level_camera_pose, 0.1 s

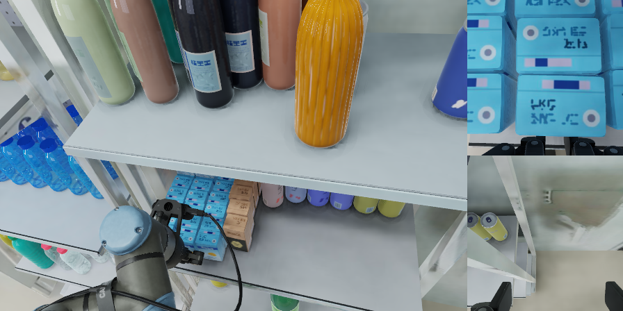R 424 339 203, 14 88 46, 96 -2 -26, 88. L -204 726 328, 8 96 28, 97 0 -26, 20. Camera 757, -9 75 66, 99 12 0
R606585301514588546596498474088 L449682332508596528597500474020

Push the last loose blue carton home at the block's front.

L449682333508596528597500474020
